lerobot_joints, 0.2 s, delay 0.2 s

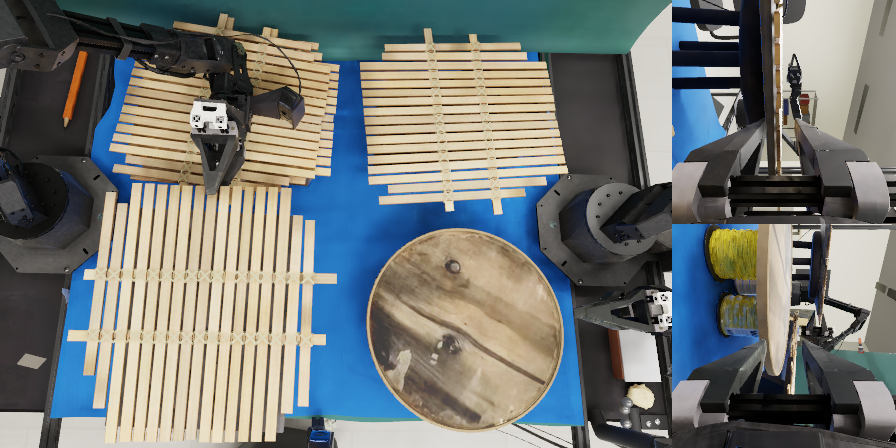R joints 134 14 66 128 -90 -99, -154 -392 119, -11 99 -10, -2 10 100, 28. L joints 35 22 26 -64 112 52, 2 168 195, -100 0 1, 1 -1 100, 23. Camera -184 28 791, 23 -5 -97, 2 -100 5
{"right_j1.pos": 133.8, "right_j2.pos": 13.8, "right_j3.pos": 65.8, "right_j4.pos": 127.5, "right_j5.pos": -90.0, "right_j6.pos": -98.7, "right_grip.pos": 46, "left_j1.pos": 34.6, "left_j2.pos": 22.0, "left_j3.pos": 25.7, "left_j4.pos": -63.5, "left_j5.pos": 112.5, "left_j6.pos": 52.4, "left_grip.pos": 39}

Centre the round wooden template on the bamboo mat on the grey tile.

{"right_j1.pos": 133.8, "right_j2.pos": 13.8, "right_j3.pos": 65.8, "right_j4.pos": 127.5, "right_j5.pos": -90.0, "right_j6.pos": -98.7, "right_grip.pos": 46, "left_j1.pos": 36.5, "left_j2.pos": 22.8, "left_j3.pos": 23.4, "left_j4.pos": -61.4, "left_j5.pos": 113.8, "left_j6.pos": 52.3, "left_grip.pos": 40}
